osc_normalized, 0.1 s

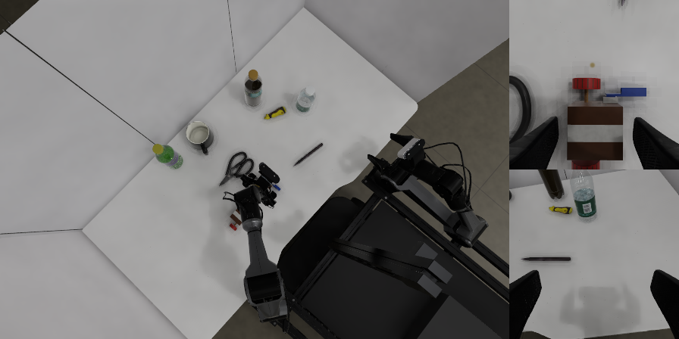R 101 -309 181, 85 -2 -53, -9 -99 -12, 100. L 298 34 41, -1 -32 -95, -100 -2 1, 69. Camera 245 132 1233, 10 -10 -99, -73 -69 0

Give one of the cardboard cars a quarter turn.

[0.000, 0.000, 0.000, 0.000, 0.000, 0.000, -1.00, 0.000, 0.000, 0.000, 0.000, 0.000, 0.000, -0.27]
